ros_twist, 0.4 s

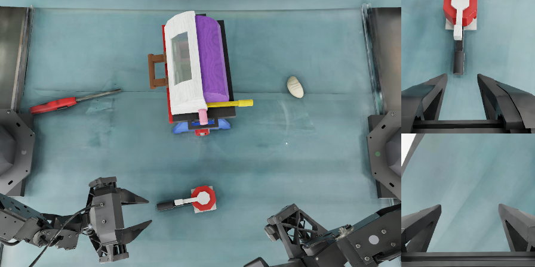R -199 -150 142, -10 16 -98, 85 53 1, 64. L -127 115 62, 16 -72 -67, -98 -22 0, 34. Camera -155 2 783, 26 0 -97, 1 -100 0

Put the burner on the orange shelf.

right_twist: {linear: {x: 0.001, y: -0.001, z: 0.000}, angular: {x: 0.00, y: 0.00, z: 0.00}}
right_gripper: {position: 0.065}
left_twist: {linear: {x: 0.007, y: -0.004, z: -0.007}, angular: {x: 0.04, y: 0.03, z: -0.08}}
left_gripper: {position: 0.033}
